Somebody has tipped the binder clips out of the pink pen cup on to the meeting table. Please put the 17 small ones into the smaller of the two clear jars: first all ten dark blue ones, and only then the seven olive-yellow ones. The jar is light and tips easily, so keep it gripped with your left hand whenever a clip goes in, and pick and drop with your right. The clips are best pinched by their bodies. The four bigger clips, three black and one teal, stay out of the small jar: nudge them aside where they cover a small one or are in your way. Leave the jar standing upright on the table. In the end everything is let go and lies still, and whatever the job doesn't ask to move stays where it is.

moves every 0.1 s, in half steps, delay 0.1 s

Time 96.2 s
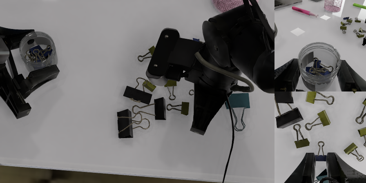C571 R536717320500600501533500594015 L478715336578544544550499413050

R474402505
R468412502
R476442497
R487464494
R496480495
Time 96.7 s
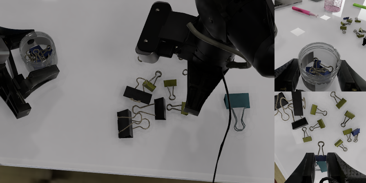C571 R532703322500600501532499595015 L478715336578544544550499413050

R497482498
R498486499
R498490499
R498496499
hold
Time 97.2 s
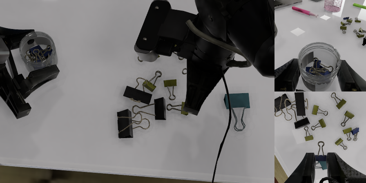C571 R532701322500600501532499595015 L478715336578544544550499413050

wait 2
R459496510504492509500
R415490520510486518500
R368486531519472533500
R340490535525462544500
R324490542532456551500
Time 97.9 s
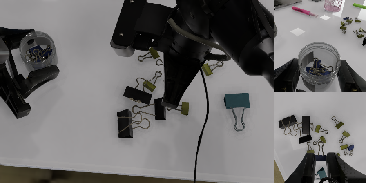C571 R519697324490599507524496597015 L478715336578544544550499413050

R317488545537456551500
R330492543532466543500
R343496541527478533500
R369504537517490522500
R390508533513496517500
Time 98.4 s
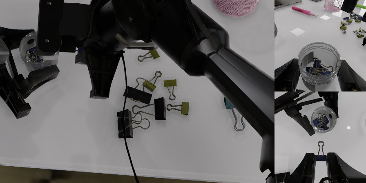C571 R487698330463591517500482598015 L478715336578544544550499413050

R429500524508500514500
R460492520506502513500
R478482517507504511500
R483478516507504511500
R483478516507504511514
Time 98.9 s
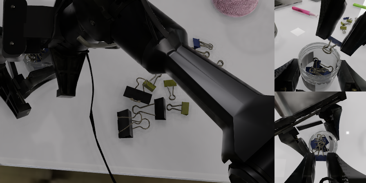C571 R477701331460590516497481598015 L478715336578544544550499413050

R484478514507504511514
R485480512505504510509
R490486508505502508500
R494488506
R498492503
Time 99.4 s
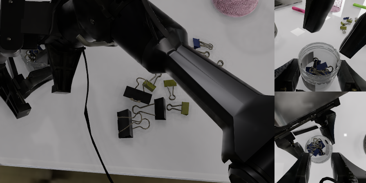C571 R475700332457589519499479598028 L478715336578544544550499413050

R500494500
R502494501
R502496501
hold
hold
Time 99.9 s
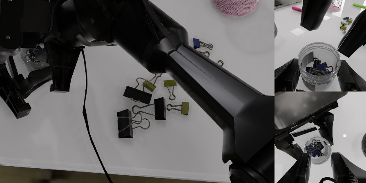C571 R475699333456588520500478598028 L478715336578544544550499413050

hold
hold
R533496499498500496500
R566490501496500491500
R611494503492500483500
R639504499489500477500
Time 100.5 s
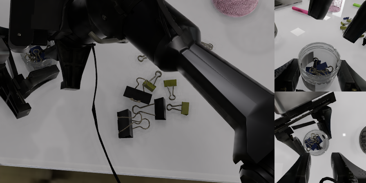C571 R480697333458588520500478598028 L478715336578544544550499413050

R656526495481500462495
R661542491476498452495
R664552489473498445490
R668554486472496443490
R651558488474496451490
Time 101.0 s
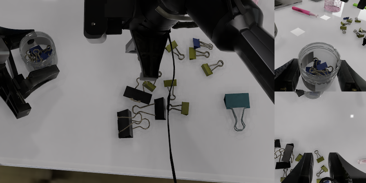C571 R510699335479597512497488599018 L478715336578544544550499413050

R634562484477496458492
R593572482480496471493
R561580481482498480495
R534564483486498484495
R524548484487498487500
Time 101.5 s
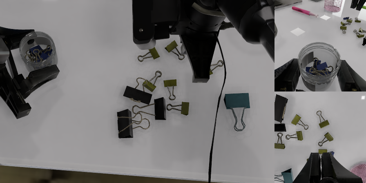C571 R528707335494600505496494600000 L478715336578544544550499413050

R521534485488496488500
R520530482487496487500
R520530482487498487505
R520530482487498487500
R517524484489498491500
